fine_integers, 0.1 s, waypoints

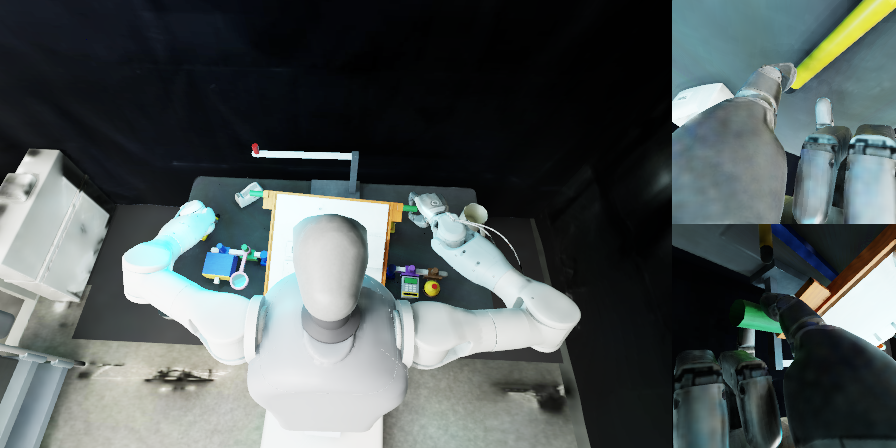R 468 -259 212, 41 22 -88, -91 8 -40, 19, tips -44 -83 197, -42 -110 197, -24 -78 97, -3 -79 92, 16 -86 81. L 498 484 42, 4 -12 -99, 54 84 -8, 32, tips -46 78 195, -45 120 195, -24 80 99, -4 81 93, 14 86 82. Camera -173 -13 1281, 47 1 -88, 2 -100 1
46759,-25935,21211,-18527,19196,-1742,1889,-4380,-8263,19700,-4218,-10986,19740,-2444,-7825,9722,-320,-7897,9178,1584,-8557,8142,49762,48371,4165,8582,29419,-1664,3218,-4624,7776,19464,-4493,11976,19526,-2394,7997,9871,-429,8085,9289,1449,8598,8248

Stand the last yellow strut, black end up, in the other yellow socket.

46676,-25935,21201,-18561,19259,-1655,565,-4391,-8248,19707,-4222,-10999,19744,-2441,-7819,9728,-319,-7897,9179,1583,-8557,8142,49796,48298,2815,8600,29406,-1730,3113,-4625,7775,19464,-4494,11977,19527,-2394,7998,9870,-429,8086,9289,1449,8598,8247
